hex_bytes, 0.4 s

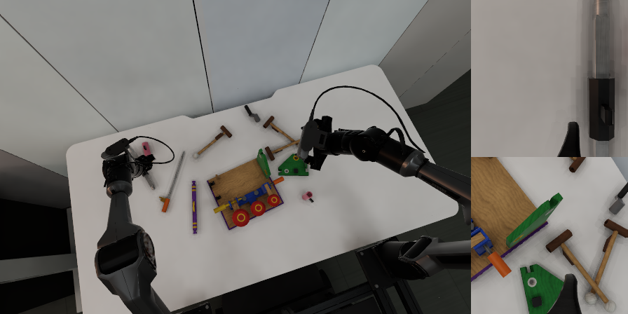R 198 688 267, -44 82 36, 23 -29 93, 72. L -336 861 232, -14 96 22, 83 -1 56, 44. Camera 916, 0 95 31, 100 0 0

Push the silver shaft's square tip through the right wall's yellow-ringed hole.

8008008008008008004737F28058817C37F68028EB
